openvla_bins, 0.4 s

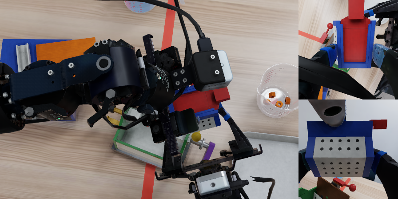R 68 19 720, -28 -95 -13, 96 -27 -11, 68. L 56 6 685, 49 17 86, 22 93 -30, 49. Camera 913, 0 -33 -94

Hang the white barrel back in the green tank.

128 129 129 128 128 128 254 128 128 128 128 127 128 85
